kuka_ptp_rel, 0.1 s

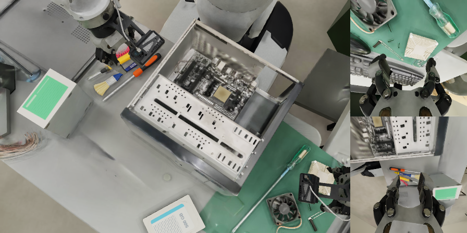R joints 19 -40 -17 -120 -2 -11 61, 339 -93 237, 6 34 -94, 99 -17 0, 50. L joints 40 -14 -19 -84 52 -50 -37, 326 513 63, 0 1 -100, -94 -35 -1, 94. Camera 539 153 862, -22 -13 -97, -50 86 0

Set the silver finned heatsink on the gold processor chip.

R: GRIP(49.6)
L: PTP_REL {A1 0.49, A2 1.01, A3 0.23, A4 -1.74, A5 2.44, A6 -0.03, A7 2.11}
L: GRIP(95.7)
